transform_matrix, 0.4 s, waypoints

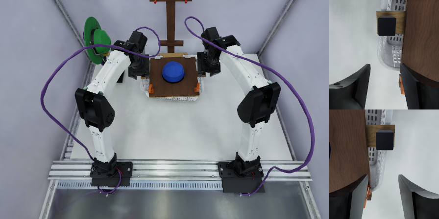R 439 -163 181, 45 1 -89, 3 -100 0, 50. L 430 165 182, 45 1 -89, 3 -100 0, 49. Camera -117 18 842, 47 4 -88, 0 -100 -4
right matrix: 0.894 0.026 0.447 0.439 0.023 -1.000 0.013 -0.163 0.447 -0.002 -0.895 0.181; gripper: 0.050
left matrix: 0.893 0.026 0.450 0.430 0.023 -1.000 0.013 0.165 0.450 -0.001 -0.893 0.182; gripper: 0.049

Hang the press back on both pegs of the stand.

right matrix: 0.881 0.018 0.472 0.499 0.019 -1.000 0.003 -0.162 0.472 0.006 -0.882 0.147
left matrix: 0.880 0.010 0.475 0.493 0.005 -1.000 0.013 0.164 0.475 -0.010 -0.880 0.145; gripper: 0.050
